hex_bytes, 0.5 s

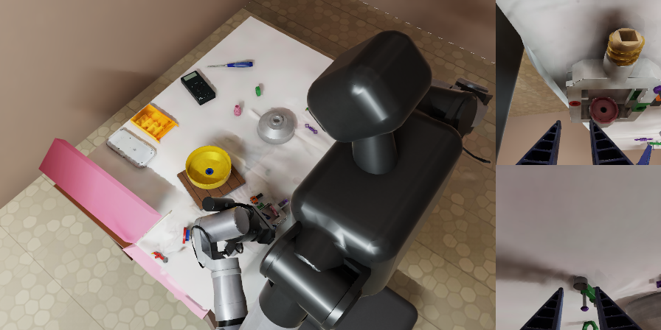R 255 1134 904, -48 86 16, -38 -4 -92, 32. L 62 1102 447, 44 83 34, -60 0 80, 29. Camera 1153, -1 86 50, 100 1 0

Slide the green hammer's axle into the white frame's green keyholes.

8097F381C8047FA806FFF800800800800800800B3E
